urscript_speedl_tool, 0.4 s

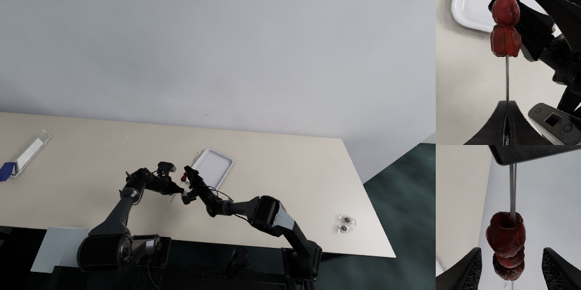R -137 779 447, -60 6 80, -6 -100 3, 53. L -179 777 355, 41 89 22, 88 -32 -34, 1. Camera 919, 1 79 62, 100 -1 0

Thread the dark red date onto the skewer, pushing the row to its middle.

speedl(in_tool([-0.043, -0.002, -0.056, 0.00, 0.00, 0.00]), a=5) # right
rq_move(116) # right
speedl(in_tool([0.000, 0.000, 0.000, 0.00, 0.00, 0.00]), a=5) # left
rq_move(255) # left
